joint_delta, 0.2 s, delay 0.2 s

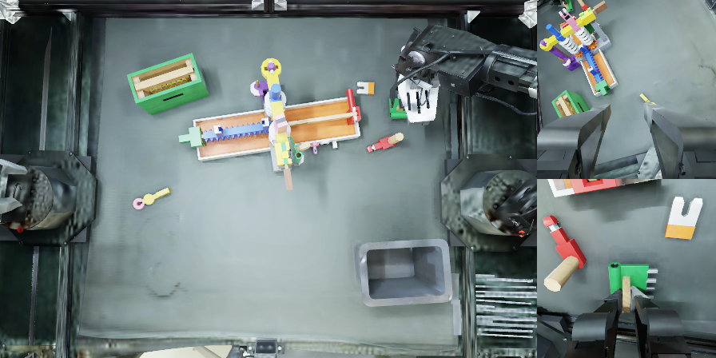R joints -46 6 33 -6 67 137, 204 -293 42, -11 -28 -95, 99 1 -12, 8. L joints -4 -63 32 3 77 20, 11 308 320, 0 -68 -73, -92 29 -27, 32. Camera -5 -7 717, 7 1 -100, 1 -100 0

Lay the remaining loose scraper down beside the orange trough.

R524410378502635470492 L500500500500500500501
